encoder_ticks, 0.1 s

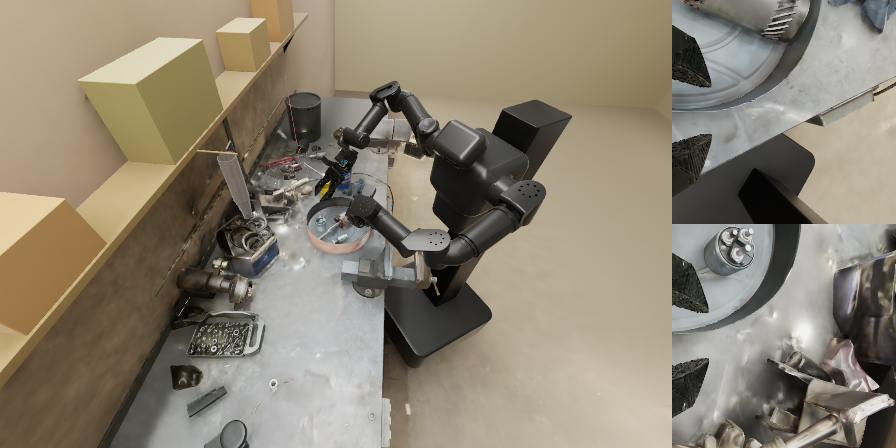R joints 112 -75 -86 -124 -87 19 -14, 408 -446 100, 67 5 -74, 15 -99 6, 43. L joints -79 5 -93 -88 22 23 -73, 273 -177 94, -47 -25 -85, -56 83 7, 44. Camera 793 544 1060, -30 -61 -74, -90 44 0
3320,1196,1065,638,1056,2259,1892,43,1145,2102,985,1051,2298,2308,1216,44

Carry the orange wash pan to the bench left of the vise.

3341,1157,1109,672,1080,2204,1886,42,1174,2094,964,1087,2279,2275,1232,42
